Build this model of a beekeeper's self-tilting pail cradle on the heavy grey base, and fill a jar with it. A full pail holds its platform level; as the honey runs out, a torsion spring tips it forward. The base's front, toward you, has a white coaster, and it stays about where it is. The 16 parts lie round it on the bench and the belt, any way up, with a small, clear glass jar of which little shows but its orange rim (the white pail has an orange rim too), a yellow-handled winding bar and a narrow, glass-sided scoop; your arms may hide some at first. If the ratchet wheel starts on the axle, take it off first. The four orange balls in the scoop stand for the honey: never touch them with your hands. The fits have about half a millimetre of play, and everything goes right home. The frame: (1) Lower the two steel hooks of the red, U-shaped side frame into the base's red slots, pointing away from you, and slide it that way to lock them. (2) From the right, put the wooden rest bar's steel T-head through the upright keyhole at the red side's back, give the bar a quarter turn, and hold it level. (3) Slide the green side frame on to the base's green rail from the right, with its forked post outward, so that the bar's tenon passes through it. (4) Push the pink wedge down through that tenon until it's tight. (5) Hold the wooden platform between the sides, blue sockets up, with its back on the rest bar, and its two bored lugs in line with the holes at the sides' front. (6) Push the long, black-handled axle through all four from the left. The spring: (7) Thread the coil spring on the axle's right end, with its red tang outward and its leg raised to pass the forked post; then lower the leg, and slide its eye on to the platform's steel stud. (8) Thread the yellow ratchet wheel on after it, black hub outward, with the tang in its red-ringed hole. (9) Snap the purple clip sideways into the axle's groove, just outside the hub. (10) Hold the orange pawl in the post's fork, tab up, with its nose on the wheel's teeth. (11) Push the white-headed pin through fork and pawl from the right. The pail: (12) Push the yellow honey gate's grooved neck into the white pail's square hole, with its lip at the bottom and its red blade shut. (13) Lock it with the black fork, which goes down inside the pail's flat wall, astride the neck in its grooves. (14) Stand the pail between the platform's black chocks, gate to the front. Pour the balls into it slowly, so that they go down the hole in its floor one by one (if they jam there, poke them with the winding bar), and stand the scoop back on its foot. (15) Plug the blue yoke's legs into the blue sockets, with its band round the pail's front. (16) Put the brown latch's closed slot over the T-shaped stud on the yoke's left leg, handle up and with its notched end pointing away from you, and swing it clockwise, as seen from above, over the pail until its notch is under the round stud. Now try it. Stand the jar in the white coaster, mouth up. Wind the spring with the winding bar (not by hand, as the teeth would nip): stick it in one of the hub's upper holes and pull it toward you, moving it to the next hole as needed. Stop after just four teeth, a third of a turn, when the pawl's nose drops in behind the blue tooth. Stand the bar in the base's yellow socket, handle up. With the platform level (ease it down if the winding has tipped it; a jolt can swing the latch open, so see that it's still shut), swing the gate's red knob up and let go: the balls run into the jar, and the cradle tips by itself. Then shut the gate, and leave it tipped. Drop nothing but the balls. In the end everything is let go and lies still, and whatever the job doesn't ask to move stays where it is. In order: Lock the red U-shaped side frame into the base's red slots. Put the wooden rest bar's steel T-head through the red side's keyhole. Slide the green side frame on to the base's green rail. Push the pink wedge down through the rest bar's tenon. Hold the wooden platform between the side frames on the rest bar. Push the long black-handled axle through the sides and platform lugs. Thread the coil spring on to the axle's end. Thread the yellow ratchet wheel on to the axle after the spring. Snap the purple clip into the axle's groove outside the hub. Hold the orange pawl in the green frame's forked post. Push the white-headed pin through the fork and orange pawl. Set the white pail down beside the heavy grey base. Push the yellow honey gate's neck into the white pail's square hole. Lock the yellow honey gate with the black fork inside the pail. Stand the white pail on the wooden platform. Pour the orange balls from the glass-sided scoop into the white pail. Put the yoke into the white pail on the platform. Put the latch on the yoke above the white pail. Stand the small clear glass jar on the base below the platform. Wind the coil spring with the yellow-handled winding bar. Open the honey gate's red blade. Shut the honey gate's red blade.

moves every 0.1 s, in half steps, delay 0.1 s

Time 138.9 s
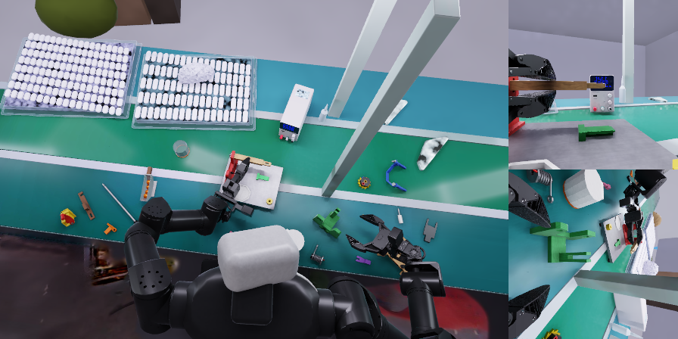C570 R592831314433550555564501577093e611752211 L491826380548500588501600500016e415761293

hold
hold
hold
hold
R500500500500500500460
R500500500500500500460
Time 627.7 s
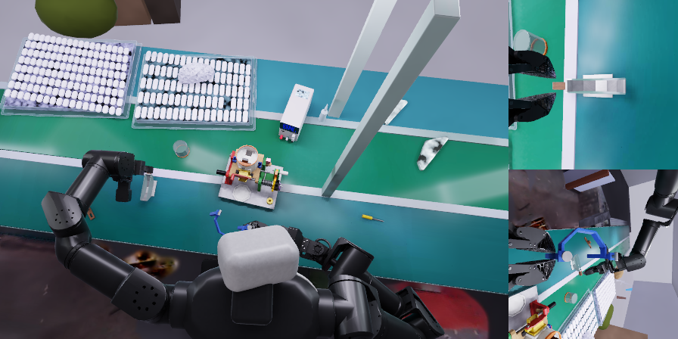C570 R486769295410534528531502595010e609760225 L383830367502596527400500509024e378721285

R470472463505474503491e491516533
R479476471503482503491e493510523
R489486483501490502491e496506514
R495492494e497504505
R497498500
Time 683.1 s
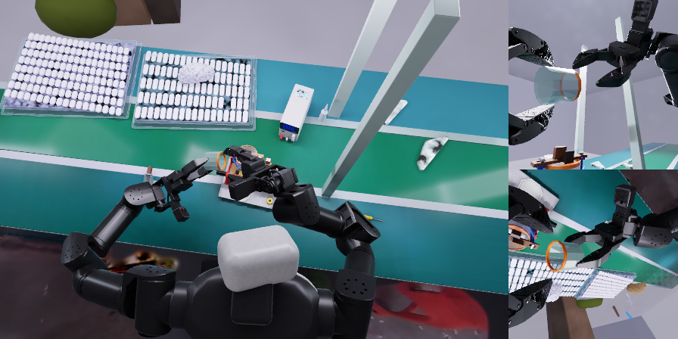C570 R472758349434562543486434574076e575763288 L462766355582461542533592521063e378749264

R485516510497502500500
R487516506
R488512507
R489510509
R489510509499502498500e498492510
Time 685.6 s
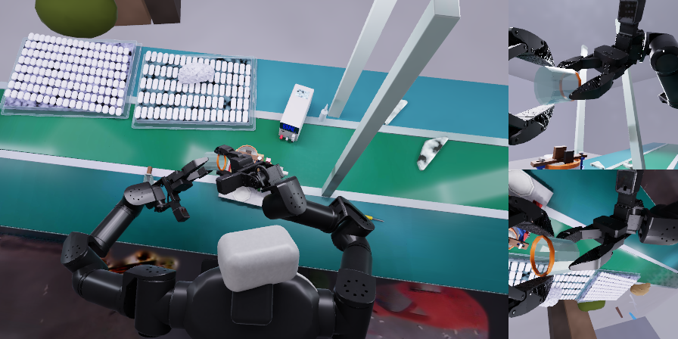C570 R464767355435563543487435575063e571760292 L462766355582461542533592520063e379749264

R501500502500500500460
hold
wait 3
L500498500500500500514
L500498500500500500514
L500500500500500500513
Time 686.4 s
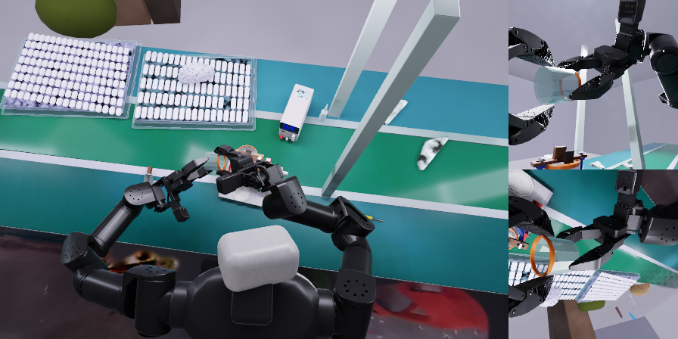C570 R464767355435563543487435575063e571760292 L462765355582461542533592520069e379749264

L498502501501500502507
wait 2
L500504500
L500504500
L492508496
L484512493
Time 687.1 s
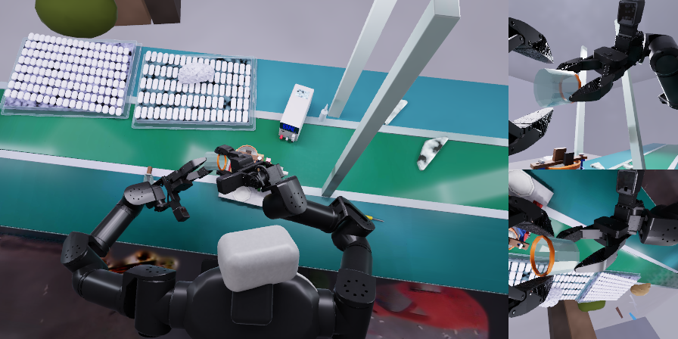C570 R464767355435563543487435575063e572760292 L462765355582461542533592521075e378749264

L480514491
L482514491
L485514491
L487514493
L488512494
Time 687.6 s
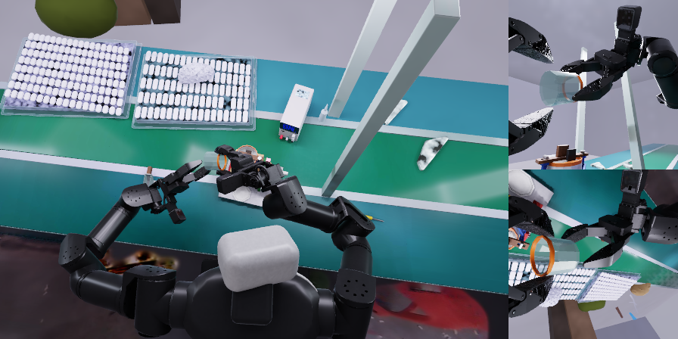C570 R464767355435563543487435575063e572760292 L458766354582460542533592522075e378748263

L489512493
L489512493
L489512493
L491512495
L492512493
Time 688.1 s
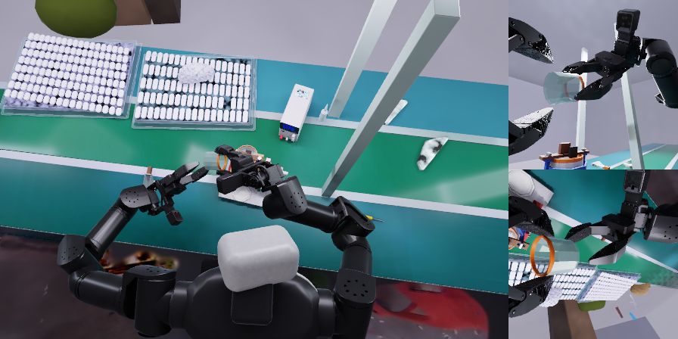C570 R464767355435563543487435575063e572760292 L456767352582460542533592522075e377747262

L493510495
L493510495
L492510496
L491512495
L492510493
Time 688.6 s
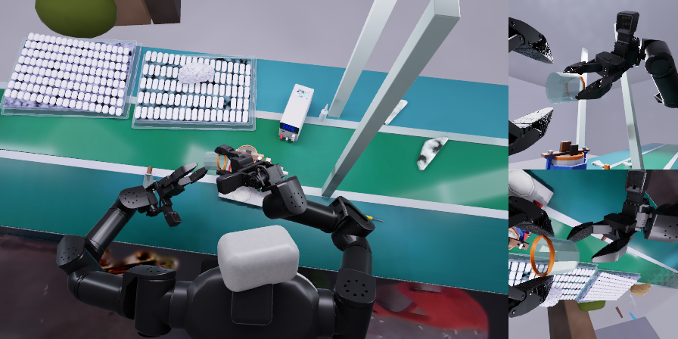C570 R464767355435563543487435575063e572760292 L454768352582460542533592522075e377747262

L493510495
L493510495
L493510495
L492510493
L493510495
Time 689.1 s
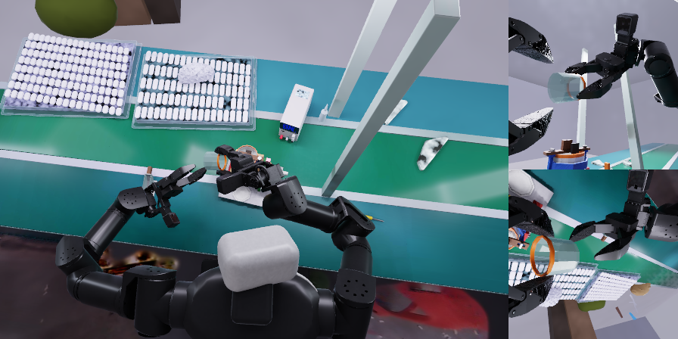C570 R464767355435563543487435575063e572760292 L453769351582460542533592522075e376747262

L496510498
L499508498
L500506497
L500504497
L500504497
L502504499
L502504499
L502504499
L500504500
L500504500
L499504498
L499504498
L500504500
R501496494509494495490e511492504 L500504500
R503492482529480479490e535470515 L499504498
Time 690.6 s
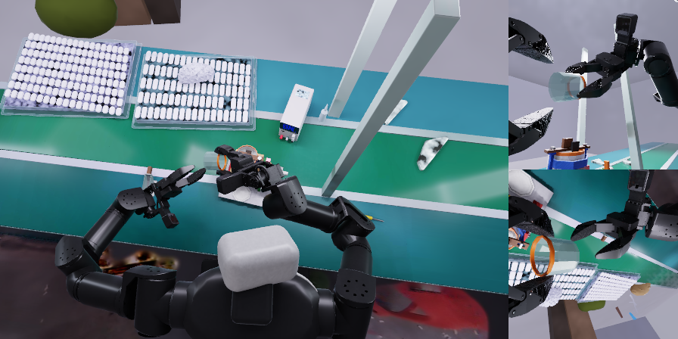C570 R464766355435563543487435574063e573759292 L452770350582461542533592521075e376746261

R515498465551466461490e564440525 L499504498
R529512450559458449490e583418526 L500504500
R546530445554456446490e585412516 L500504500
R552536450542464453490e575422506 L500504500
R545530469526478469490e551446500 L500504500
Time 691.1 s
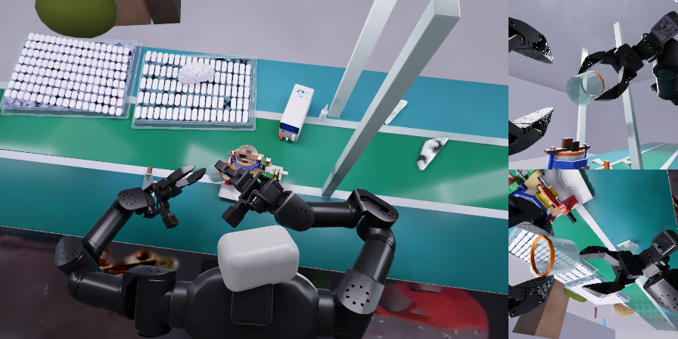C570 R470768345443564551443424532063e587745296 L452770350582461542533592521075e376746261

R521516485510490487490e522476498 L499504498
R506506498
R503504500
R503504500
R503504500
R503504500
R503504500
hold
R497516500501498494490e494502502
R487550497505490483490e481506508
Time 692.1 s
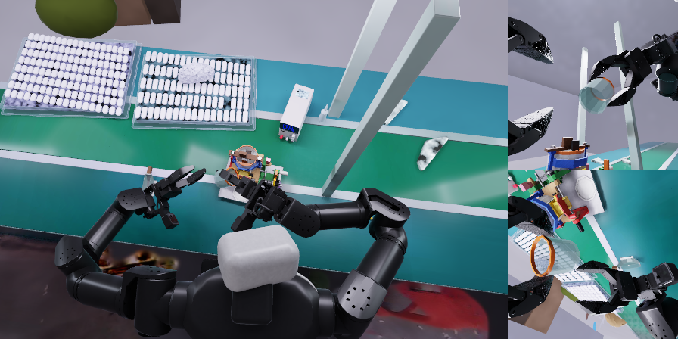C570 R474771342445566552434428521063e592740296 L452770350582461542533592521075e376746261

R479600494508478468490e464514516
R481646489508470452490e451518519
R496676488511466440490e440522521
R511686486514462435490e434522520
R534680488516462433490e436518516
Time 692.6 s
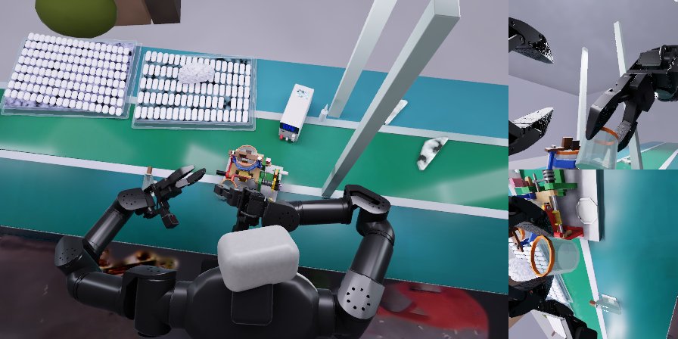C570 R471802339461579547410457496063e582743300 L452770350582461542533592521075e376746261

R547656495515464436490e442516511
R548618502514472447490e452512508
R532570505508484468490e470508504
R516530500503492487490e487502503
R503504503
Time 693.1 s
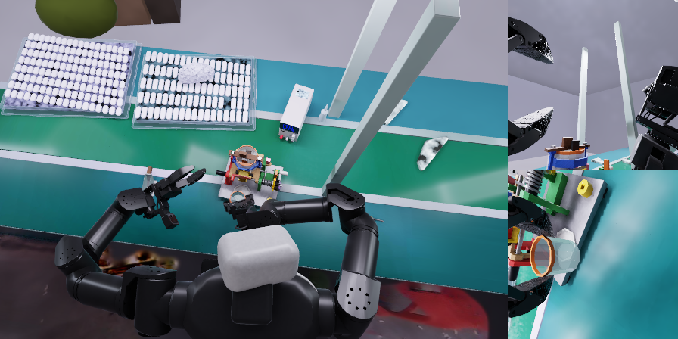C570 R480832338485586548405500470063e571746302 L452770350582461542533592521075e376746261

hold
hold
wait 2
R502502512496502501490
R505504522490500500490
R507502528491500502490
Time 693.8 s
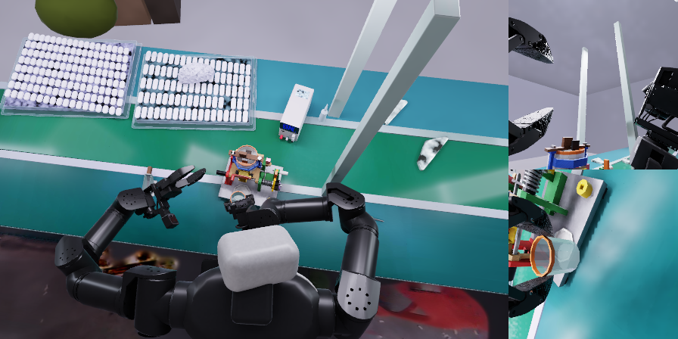C570 R481832339484587546405499469063e571745303 L452770350582461542533592521075e376746261

R505500532494502502490
R509504527491502502490
R508502529491502502490
R507500528491500502490
R506502526493500501490
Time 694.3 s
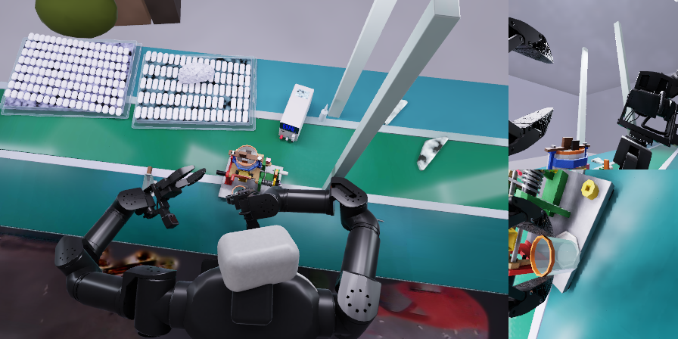C570 R482834345482591538405494470063e571742305 L452770350582461542533592521075e376746261

R503500523494502502490
R501500517
R501500514496500501490
R501504507
R499506506e496512495
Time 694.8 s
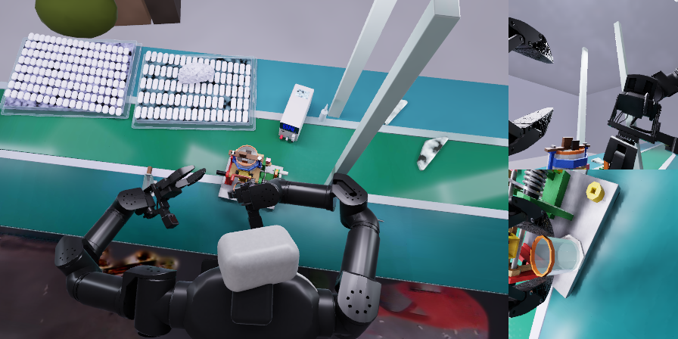C570 R483834348482592534405492470063e570740305 L452770350582461542533592521075e376746261

R498510501e498514494
R499512498
R498506501
R500504503
R501502507
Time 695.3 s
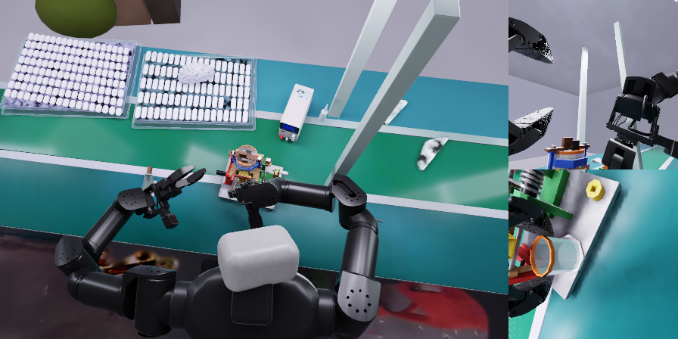C570 R483836349481592534405492470063e570742305 L452770350582461542533592521075e376746261

R502502506
R501500507
R501500507
R502500509
R501502507507502499490
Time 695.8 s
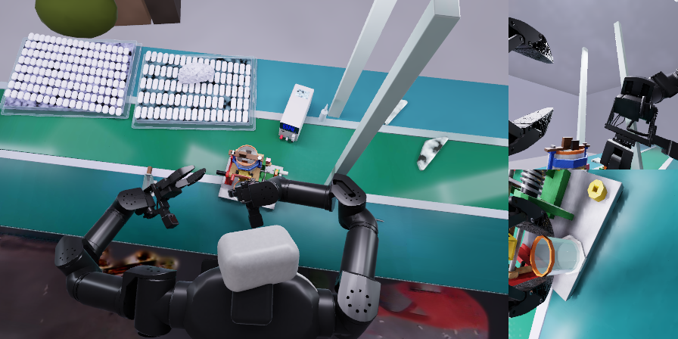C570 R483836350481592534405492470063e570742305 L452770350582461542533592521075e376746261

R501502504512502498490
R501504502513500497490
R503504500513500497490
R502504499513502497490
R502506499513502497490
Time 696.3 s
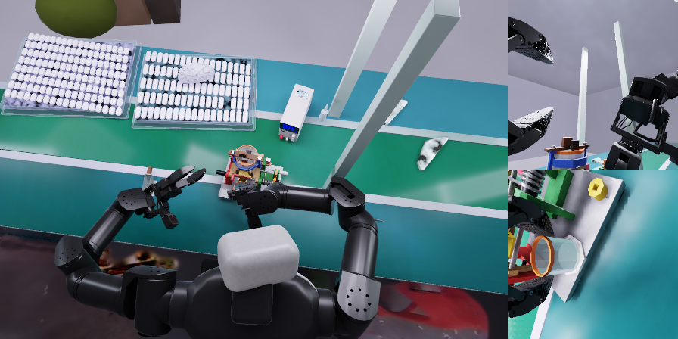C570 R483836350483589543405497470063e570744304 L452770350582461542533592521075e376746261

R502508496512500496490
R503508495506500498490
R501506494e502514493
R502506496e502512493
R502506496
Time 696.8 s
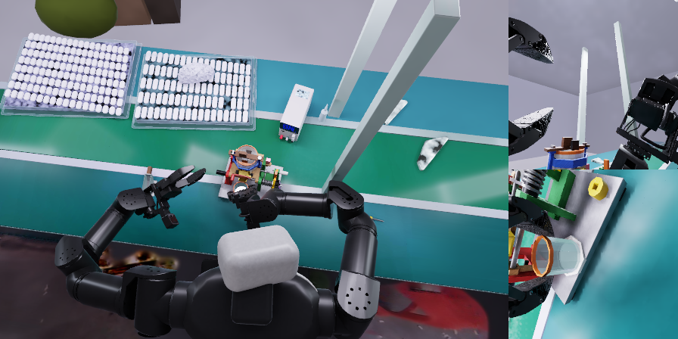C570 R483836350485586549405500470063e570746303 L452770350582461542533592521075e376746261

R502506496
R502506496
R502506496
R502506496
R503506497
R503506497
R502506496
R502506496
R503506497
R502502499
R500498500
R500498503
R499500506
R499500508
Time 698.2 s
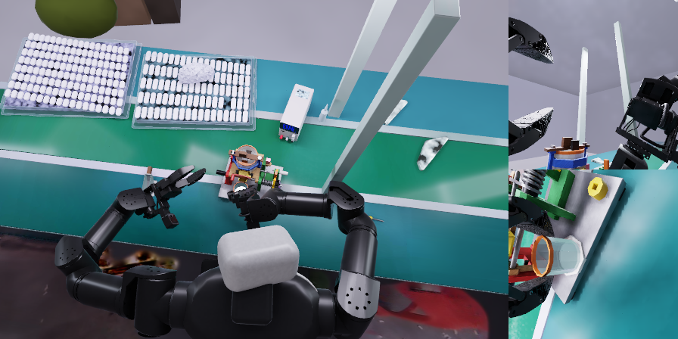C570 R483836350485586548405500470063e570747302 L452770350582461542533592521075e376746261

R499502506507500502490
R500504503514500504490
R502508496514500504490
R503508495507500502490
R502508496
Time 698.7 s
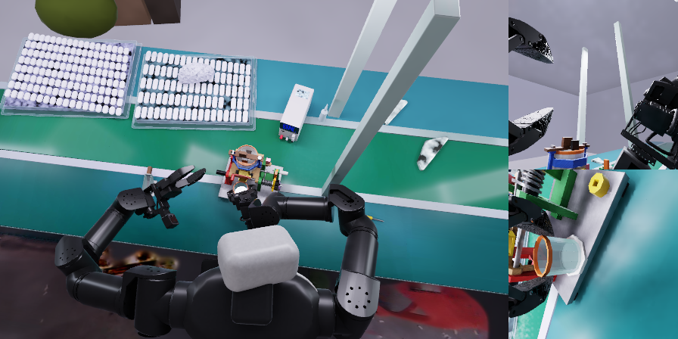C570 R482836351483581555405500470063e571748301 L452770350582461542533592521075e376746261

R502508496
R502508496
R502508496
R502508496
R502508496
R502508496
R502508496
R502508496
R502508496
R502508496
R502508496
R502508496
R503504497
R502500499
R502496499
R500492500
R498492504510500502490
R498492507521500506490
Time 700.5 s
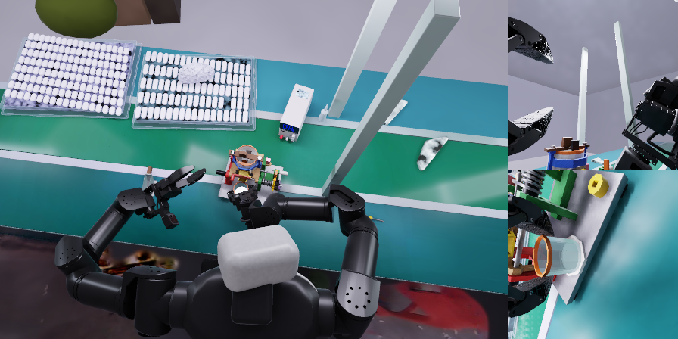C570 R482835351482580557405500470063e572749301 L452770350582461542533592521075e376746261

R500498503514500504490
hold
R500496503
R500496503
R500496503
R500496503
R500496503
R501496504
R500498503
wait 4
R499498506
R499498508
R499498511
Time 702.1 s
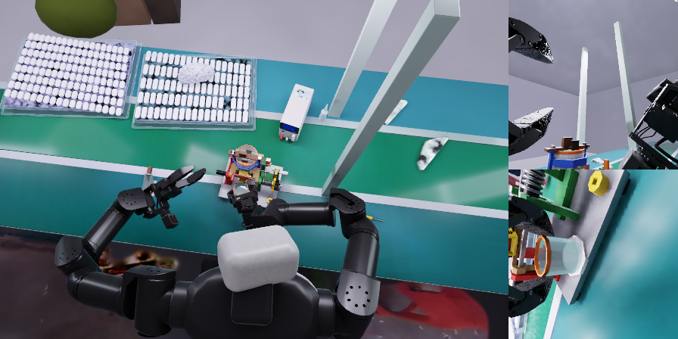C570 R482835351481576562405500470063e573750299 L452770350582461542533592521075e376746261

R499500511
R498500510
R498502507
R498504504
R498508504
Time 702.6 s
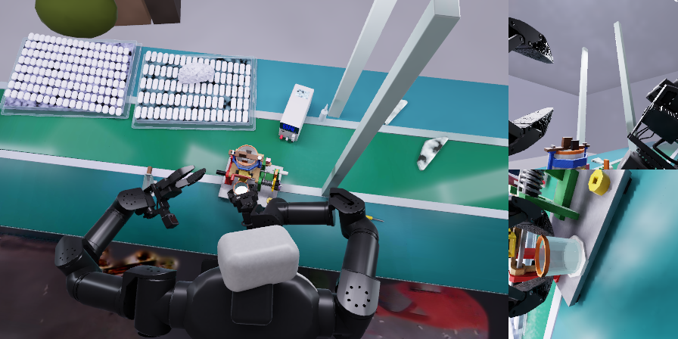C570 R483836352481576562405501470063e573750299 L452770350582461542533592521075e376746261

R500508503
R500508500
R500508497
R502508496
R502508496
R502508496
R502508496
R502508496
R502508496
R502508496
R502508496
R502508496
R502508496
R502508493
R502506490
R502506490
R504508489
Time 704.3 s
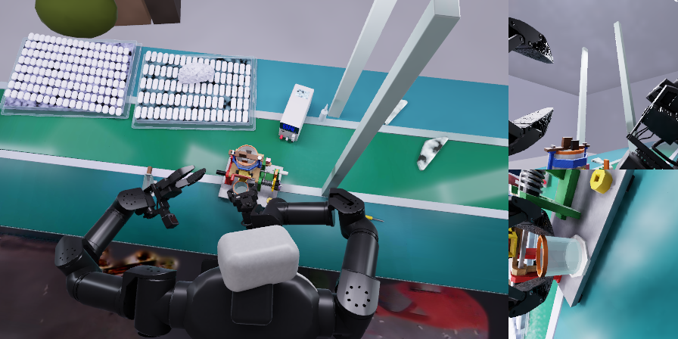C570 R482836353481576562405500470063e572751299 L452770350582461542533592521075e376746261

R506510488
R506510488
R504510489
R504510489
R504510489
R504510489
R504510489
R504510489
R504510492
R504508492
R504508492
R502508493
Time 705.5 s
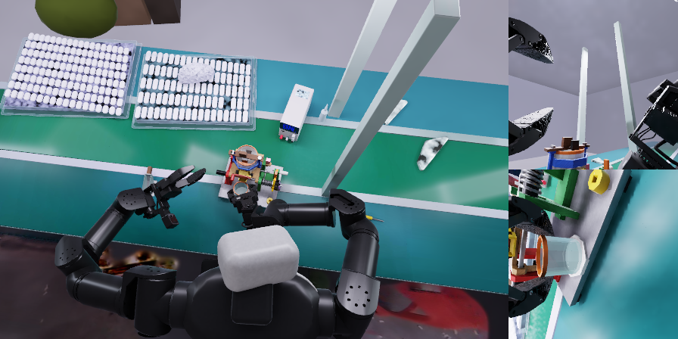C570 R482836352480575563405500470063e573752298 L452770350582461542533592521075e376746261

R502508493
R502508493
R502508493
R502508493
R502508493
R502508493
R502508493
R502504496507500502490
R500500500515500506490
R500502497518500506490
R502504496517500505490
R502504496508500504490
R502504499
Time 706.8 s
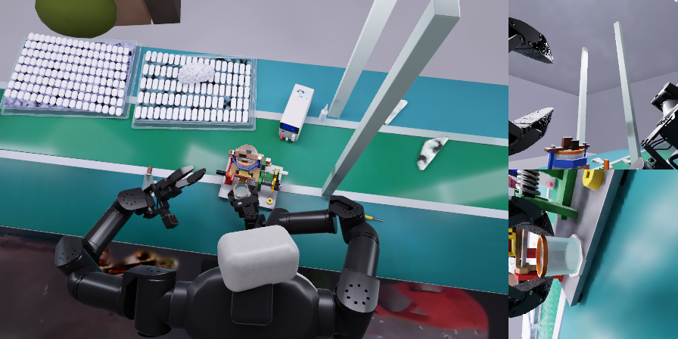C570 R482836351477566572405499470063e574755296 L452770350582461542533592521075e376746261

hold
hold
hold
R502502499500500500514
R502502499500500500510
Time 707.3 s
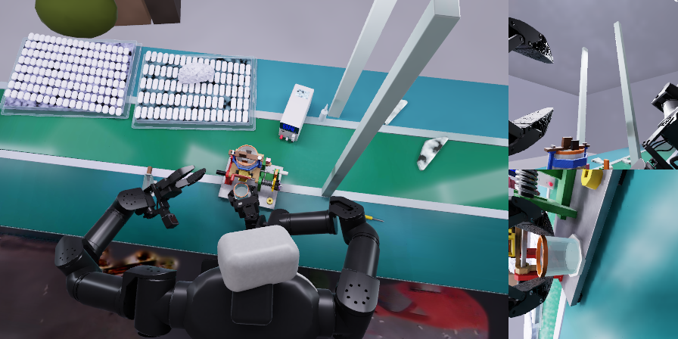C570 R482836351477566572405499470063e574755295 L452770350582461542533592521075e376746261

R502502499500500500509
R499496506
R499494506
R499494506
R499494506
R500486497
R503478487
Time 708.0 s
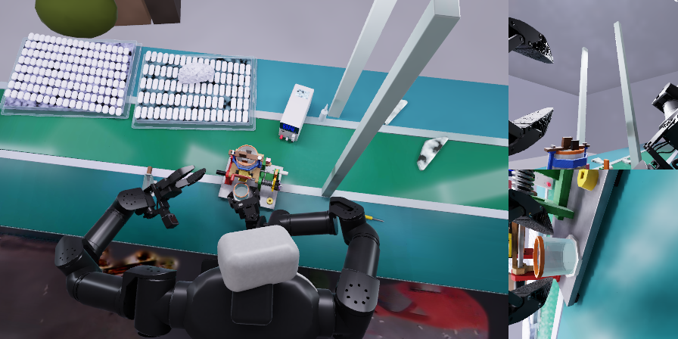C570 R483837350477566571405499470072e575755295 L452770350582461542533592521075e376746261

R503474482
R503476482
R505478483
R503478482
R505476481
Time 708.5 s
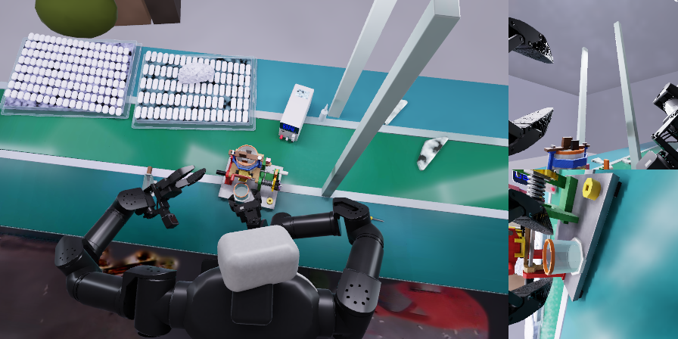C570 R485832346477566571404499470072e578754295 L452770350582461542533592521075e376746261

R504476479
R505476481
R503478482
R501486492
R499494498
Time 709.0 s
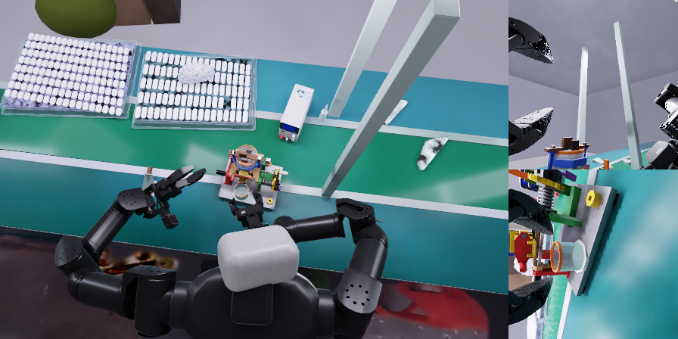C570 R486827341477566571405499470072e581753294 L452770350582461542533592521075e376746261

hold
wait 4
R500500500502498499500e501498502
R500498497502488496500e508490504
R501496492504478492500e519480505
R508494488506468488500e528470506
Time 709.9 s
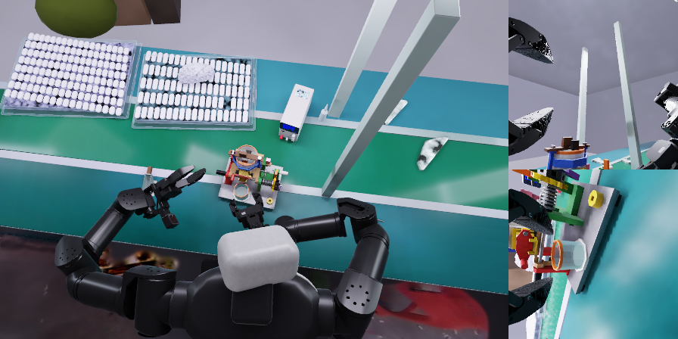C570 R486826340474566571407502464072e583751295 L452770350582461542533592521075e376746261

R514500479505460483500e536462507
R529504472505456478500e541454506
R541508462501452473500e544448503
R560514454498450468500e548442499
R579516451496452467500e550440495
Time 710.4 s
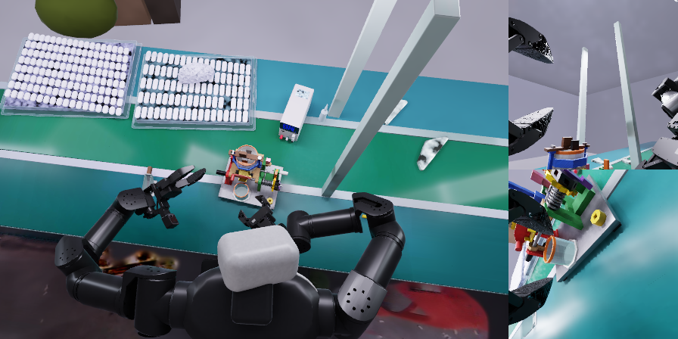C570 R492828332461571559430519431072e592740295 L452770350582461542533592521075e376746261

R598520449494454464500e551440490
R615520445491458461500e549440484
R628514448489466460500e546442481
R635508450486472460500e542446476
R634502456487476462500e540452473
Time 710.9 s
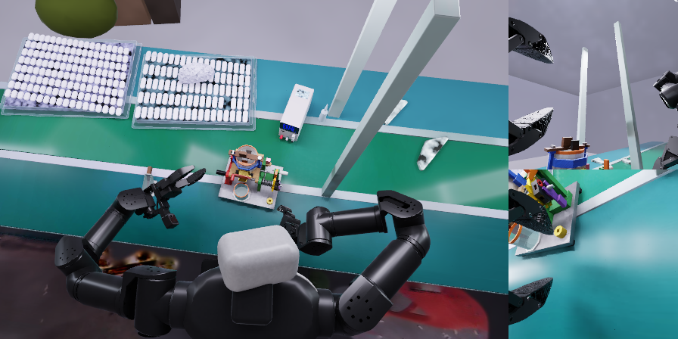C570 R521834317471588538470529409072e605726292 L452770350582461542533592521075e376746261

R625494461488482466500e534460472
R612490463488488469500e528466475
R591488473490492475500e522474480
R565488481493494482500e517480483
R538492487495496491500e511488488
